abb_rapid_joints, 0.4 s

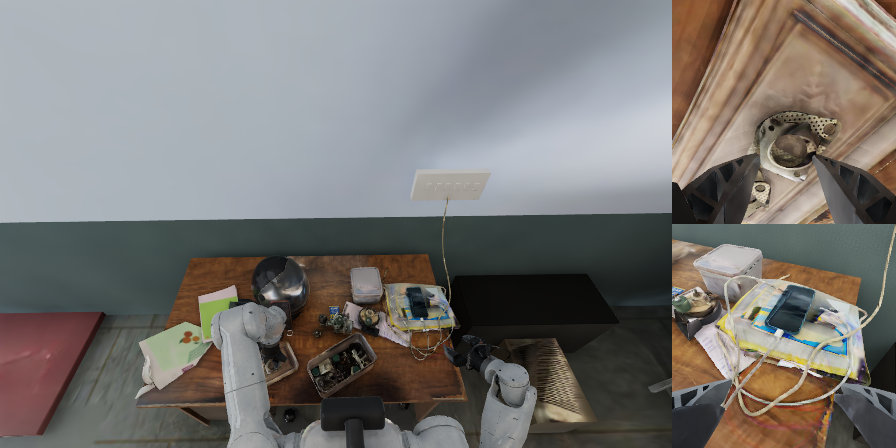R joints -111 -67 138 -113 -2 38 70, 354 -412 180, 74 30 -60, 38 -93 0, 79. L joints 161 75 -94 -85 -130 38 -11, 341 292 24, -26 12 -96, -49 -87 2, 39. Camera -71 31 1301, 68 -1 -74, -2 -100 0
T_ROB_R: MoveAbsJ [-111.3,-66.6,137.8,-113.3,-2.2,37.6,70.3], vmax, fine, tool0;
T_ROB_R: g_MoveTo 78.8;
T_ROB_L: MoveAbsJ [161.1,75.1,-94.4,-85.2,-130.4,38.2,-11.1], vmax, fine, tool0;
T_ROB_L: g_MoveTo 39.3;

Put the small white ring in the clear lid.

T_ROB_L: MoveAbsJ [161.7,76.0,-93.6,-84.5,-130.7,37.8,-11.8], vmax, fine, tool0;
T_ROB_L: g_MoveTo 49.7;
